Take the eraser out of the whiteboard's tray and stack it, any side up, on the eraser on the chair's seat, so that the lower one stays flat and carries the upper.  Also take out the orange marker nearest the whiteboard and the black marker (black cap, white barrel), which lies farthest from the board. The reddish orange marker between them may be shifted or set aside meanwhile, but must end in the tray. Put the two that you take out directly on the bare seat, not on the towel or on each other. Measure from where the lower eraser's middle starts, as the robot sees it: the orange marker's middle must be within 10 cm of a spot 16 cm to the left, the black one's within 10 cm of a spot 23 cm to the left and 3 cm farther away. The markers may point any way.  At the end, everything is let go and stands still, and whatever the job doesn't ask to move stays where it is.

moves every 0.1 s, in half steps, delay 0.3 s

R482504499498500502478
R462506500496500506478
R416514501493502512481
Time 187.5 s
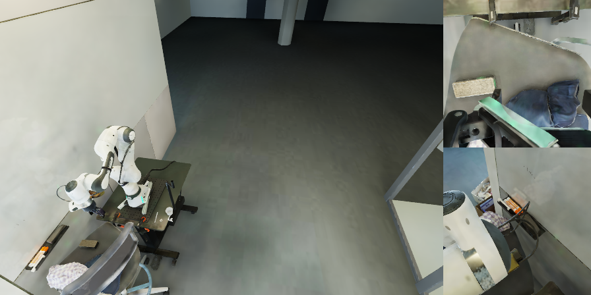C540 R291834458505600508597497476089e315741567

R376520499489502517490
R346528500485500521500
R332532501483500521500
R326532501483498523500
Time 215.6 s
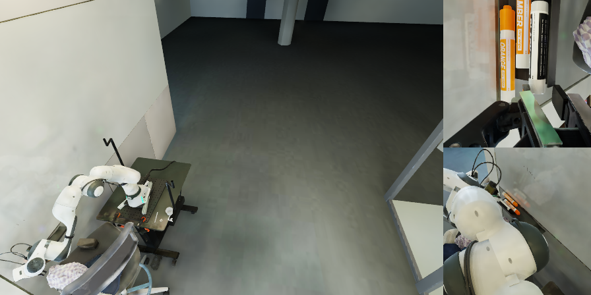C540 R206871385440578519577562489030e285776476

R482512493
R482512493
R482512495
R484510497
R488508499
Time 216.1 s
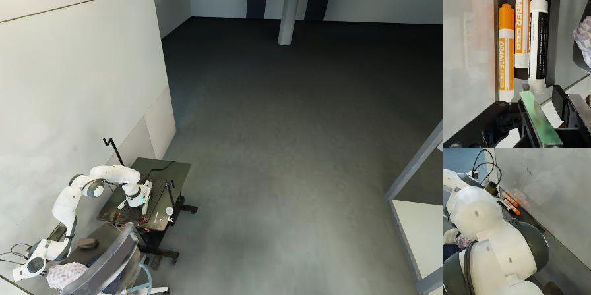C540 R206872384440578519577562489030e284776476

R494506498
hold
hold
hold
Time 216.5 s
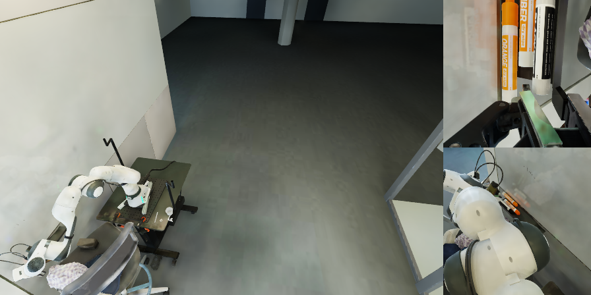C540 R204873384439577517577563490030e284777476

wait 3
R502498498
R502496498
R502494498
R502494498
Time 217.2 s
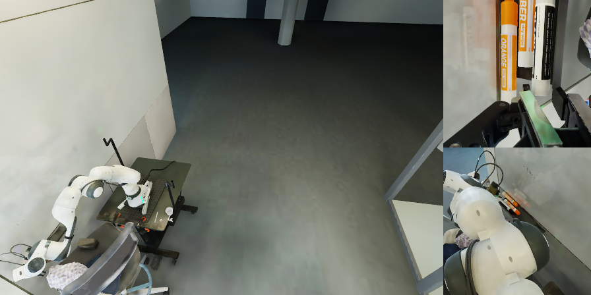C540 R204874384439577517577563490030e284777476

R502496500
R504498500
R504500500
R504502500
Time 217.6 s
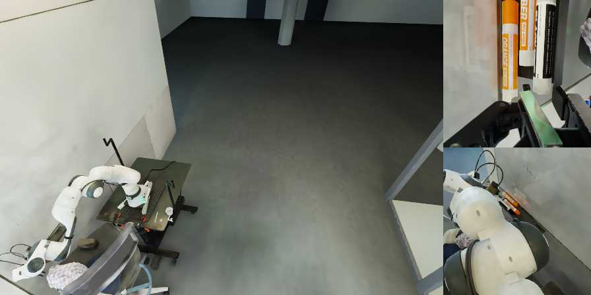C540 R203873384439577517577563490030e284777476

R504502500
hold
R502500500500502500470
R502500500500502500470
R502500500500502500474
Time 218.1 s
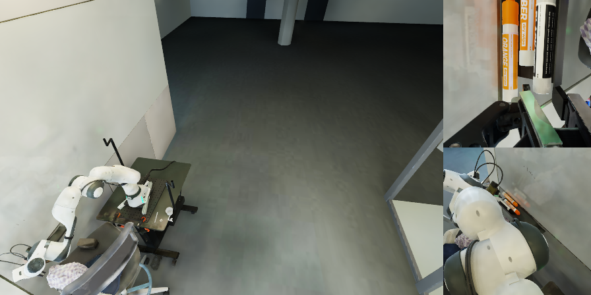C540 R204873384439577518577563490030e284777476

R502502500500500498481
R502504500500500498481
R500502500500500498481
hold
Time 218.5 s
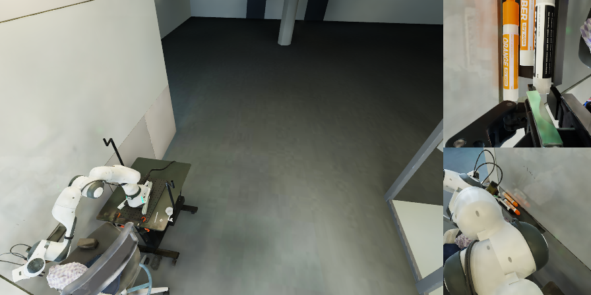C540 R204873384439577518576564489019e284777476

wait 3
R500490492
R501478484
R505446484
R509418487
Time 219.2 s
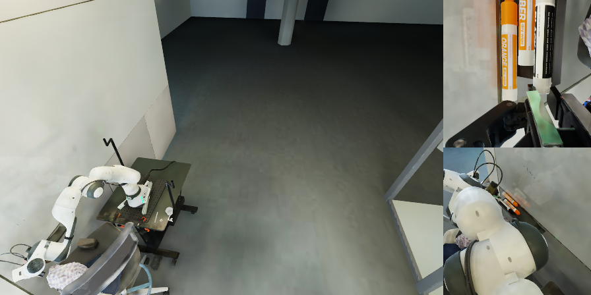C540 R204873384439577518577563489019e284778475

R545416520496514492490
R581424556491532486490
R617450594485550479490
R641474623481562475490
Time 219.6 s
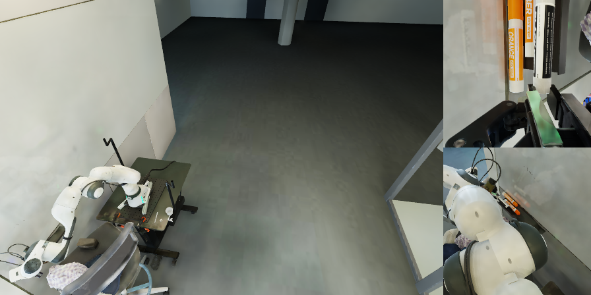C540 R204868382440578518577563486019e285777476

R652492642477570473490
R655500654477574473490
R655504660477576473490
R657508662477576473490
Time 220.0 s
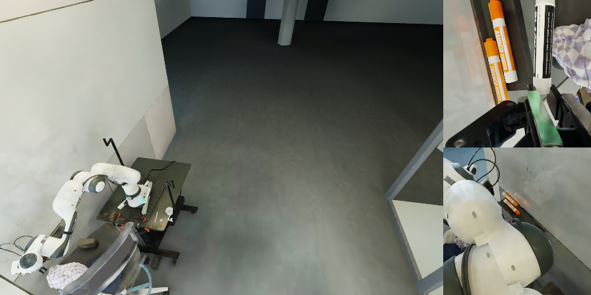C540 R219862390455586525577552463019e288768481

R653522658475574475490
R648536652473572477490
R640560647473568479490
R634578641473564481490
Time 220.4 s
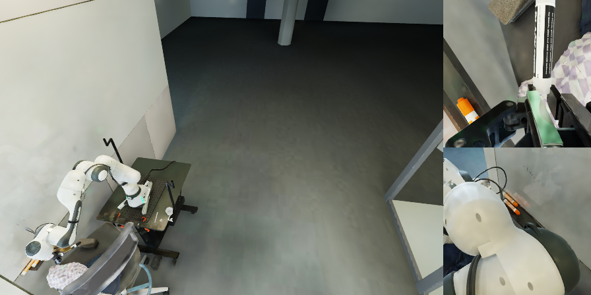C540 R242865408480593529563535431019e292756492

R623602628475558485490
R612618616477554487490
R598628603481546489490
R587632591483542491490
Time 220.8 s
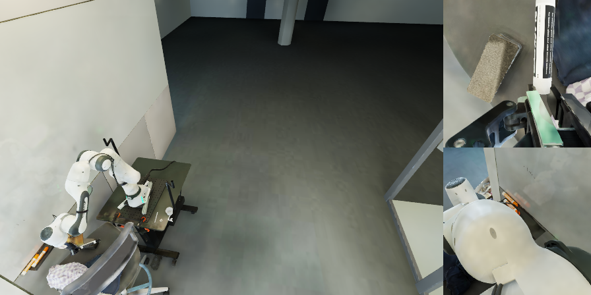C540 R262875425502597522539520410019e295747505

R558618569488530497490
R535608548490520501490
R515580527494510502490
R505558514494506502490
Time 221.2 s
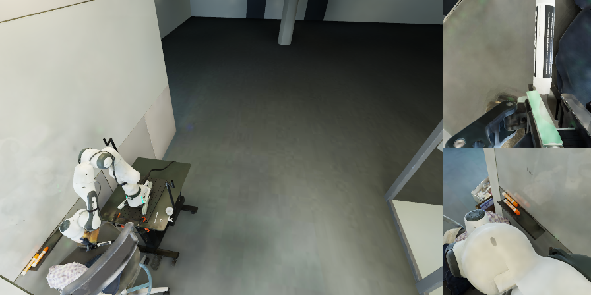C540 R278895438514598513519510402019e296746506

R500536506496504502490
R498524502
R496512500
R496504498494500502490
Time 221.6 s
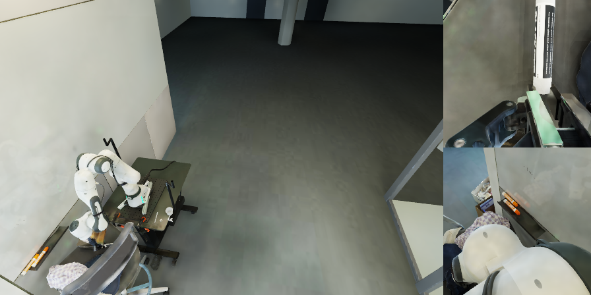C540 R281908443515598511513509401019e294749500

R496500498494500502490
R496498498494500502490
hold
hold
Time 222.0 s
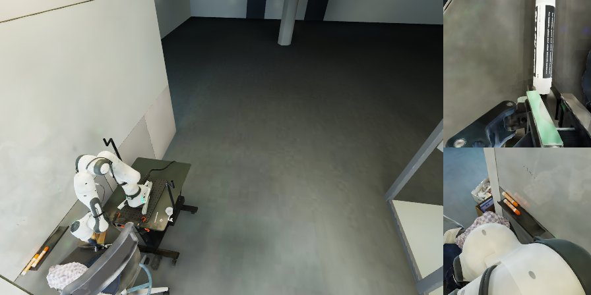C540 R281910443515598511512509401019e293751498

hold
R500500506
R502498508
R502498508
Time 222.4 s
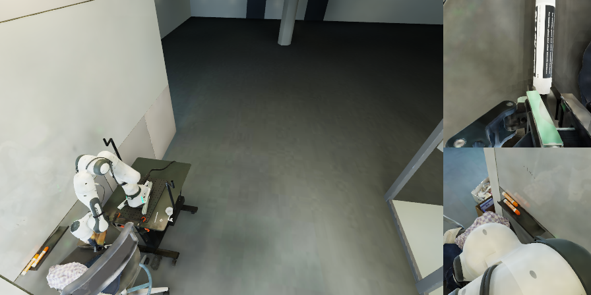C540 R281910442515598509511508401019e293751499

R500496504
R500496504
R500496504
R500496504
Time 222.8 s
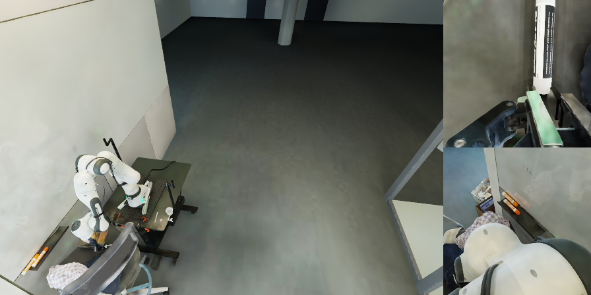C540 R281911442515599508511507401019e293751499

R500496504
hold
hold
hold
hold
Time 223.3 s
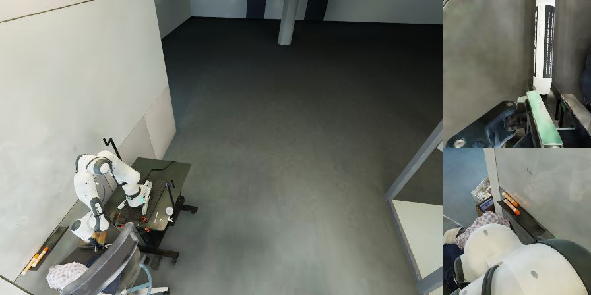C540 R281910443515599509512507401019e293751499

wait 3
R500500500502500500515
R500500500502500500515
R500500500502500500515
R500500500502500500507
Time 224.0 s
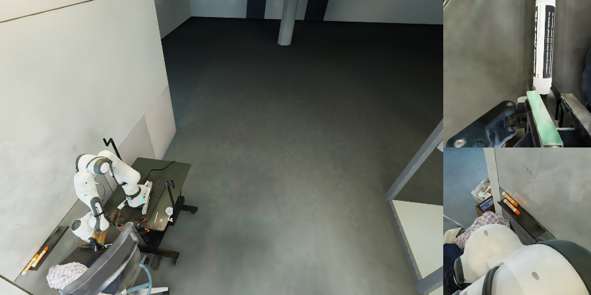C540 R281910443514599508512507401019e293750499

hold
hold
hold
hold
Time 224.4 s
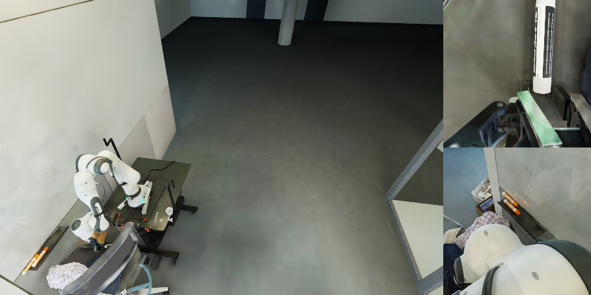C540 R281910443514599508512507401033e293750499

hold
hold
hold
hold
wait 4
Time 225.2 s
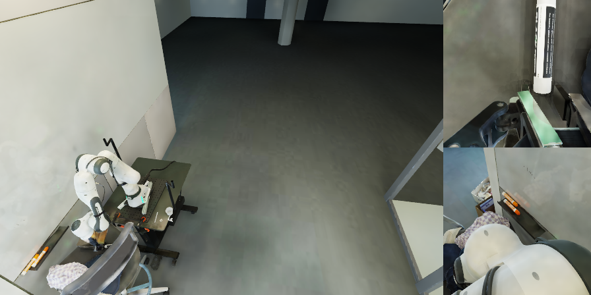C540 R281910443515599509513507401033e293750499

hold
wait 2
R498480498
R496458498
R492406494500498502500
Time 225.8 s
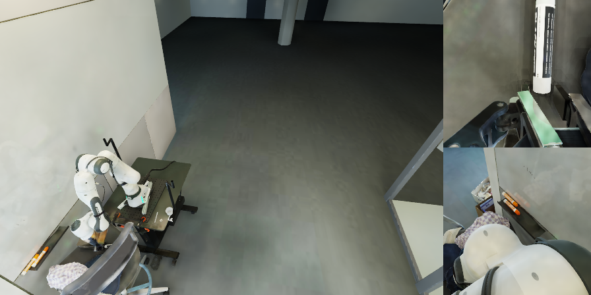C540 R281910443514599509512507401033e293750500

R488360493500496504500
R460338472509482516494
R438334457517468527494
R415358439528456537500
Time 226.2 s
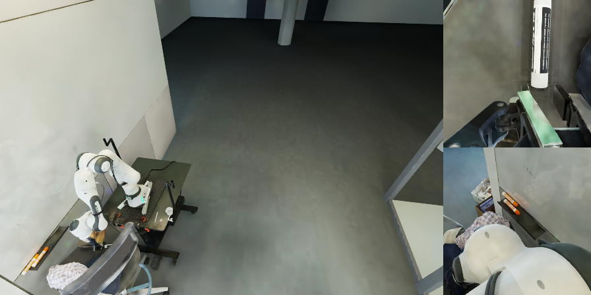C540 R280904442514598510513509401033e295748503

R402388423534450542500
R395416410538446544500
R392434400541444546500
R390452390543444546500
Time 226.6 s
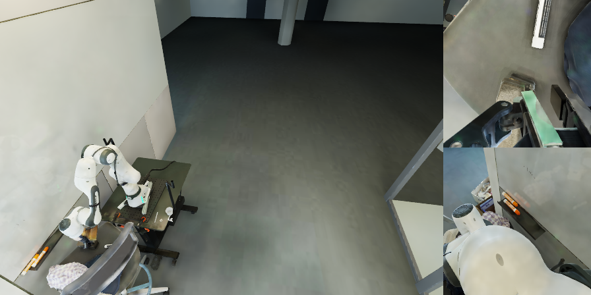C540 R270880437497598521527521406027e299743512

R389462382542442544500
R387476372546440542500
R387486366548438539500
R384506356548438539500
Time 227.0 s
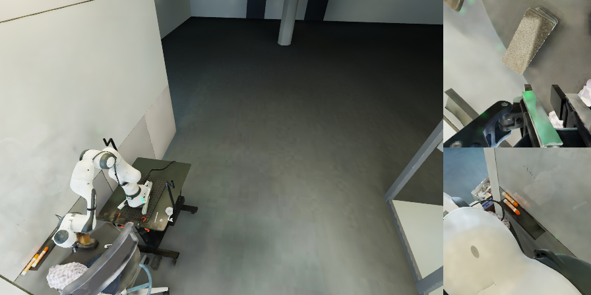C540 R253865425464587534541547422027e300747504

R386520348550438539500
R385538342550440539500
R387550338550442539500
R382562350550446537500
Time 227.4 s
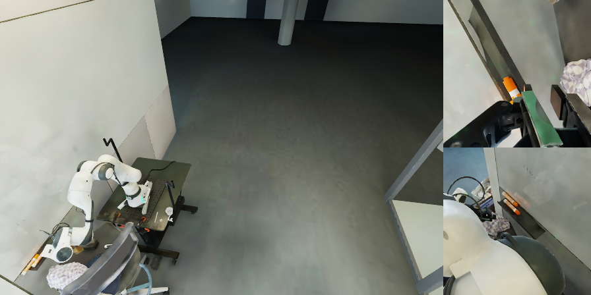C540 R235858408433566534544572447027e299757488

R376570362548448535500
R381578404539458524500
R386584438531468514500
R414576467522478503500
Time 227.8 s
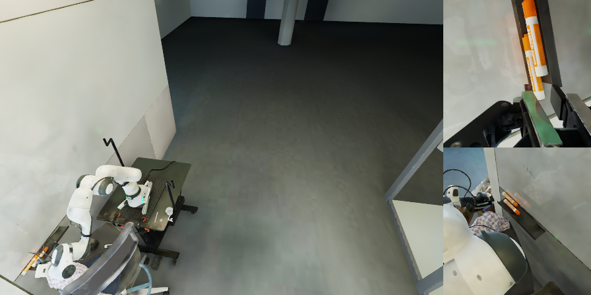C540 R217859387412540525534591476027e299774474

R437566481516484495500
R465554486512488491500
R485546487511490489500
R497544488509492487500
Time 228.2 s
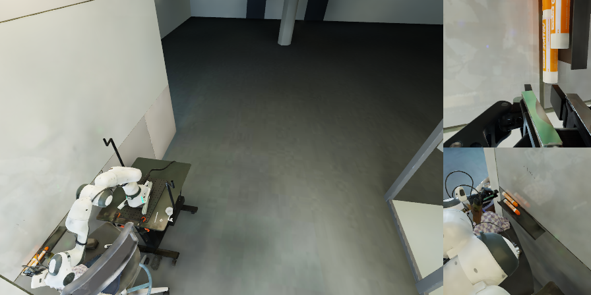C540 R201865380404524517523597490027e297788467

R501546488509492487500
R501548490509492487500
R502548492511492487500
R500544496509496487500
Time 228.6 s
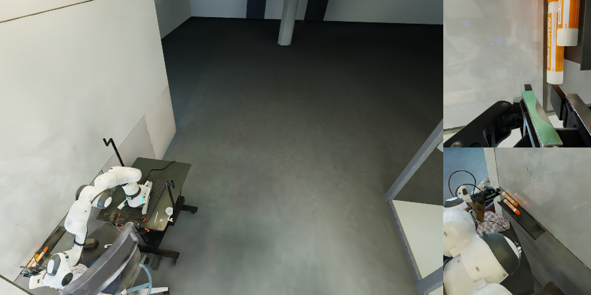C540 R197866379404523516522597491027e295790466

R498532500506498492500
R498518500502500494500
R502508500
R504500500
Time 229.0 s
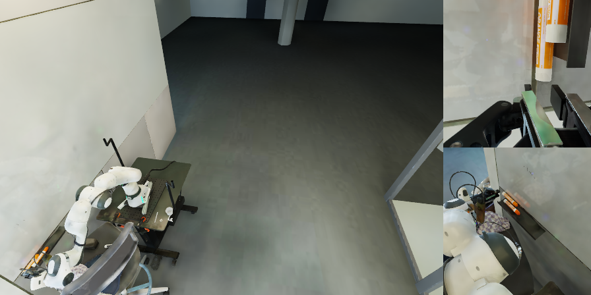C540 R198870378404525513525597496027e295791466

R506498502
R504498502
R502498504
R500498504
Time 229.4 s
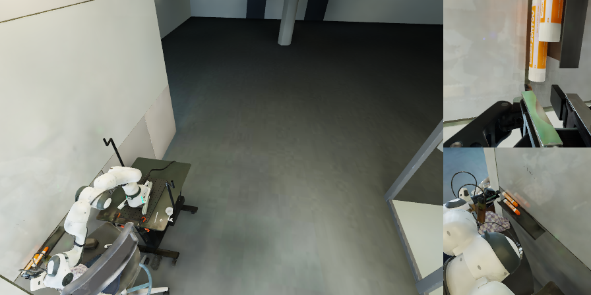C540 R197872378405527513527596497027e294792466

R500498504
R500498504
R500498504
R502498504
R502498504
R502498504
R502498504
R502498504
R502498504
R502496504
R493500510
R483502517
R475504521
R469504522
R471504516
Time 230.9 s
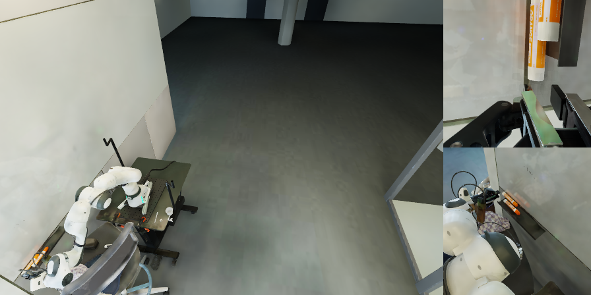C540 R197872378405528513528596497027e294792466

R474504507
R478504501
R480504497
R484504493498494500500
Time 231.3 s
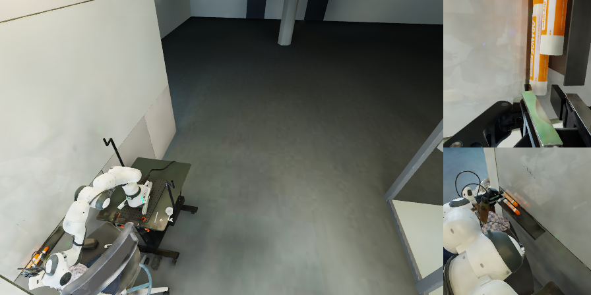C540 R194873381405528516528596497027e292792466

R487504491498494500500
R489504491498494500500
R491502488498494500500
R491502488498494500500
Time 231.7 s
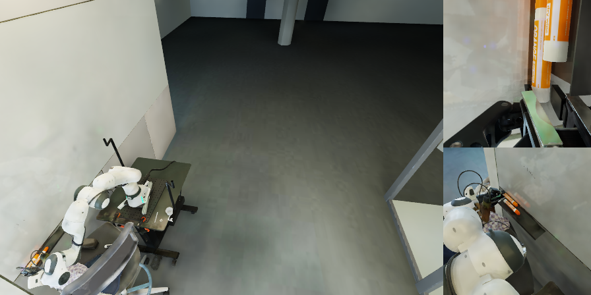C540 R192873383405528517528596496027e291792466

R491502488498494500500
R491502490498494502500
R492500494
R496500496
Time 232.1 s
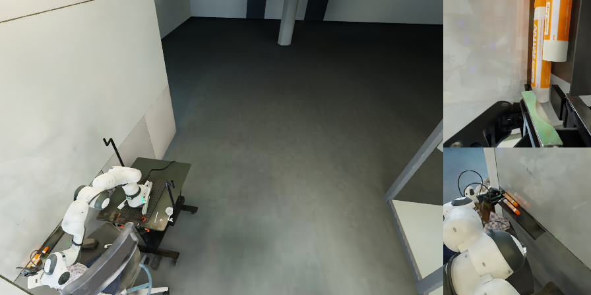C540 R192874382406529516528596496027e291792466

hold
hold
hold
hold
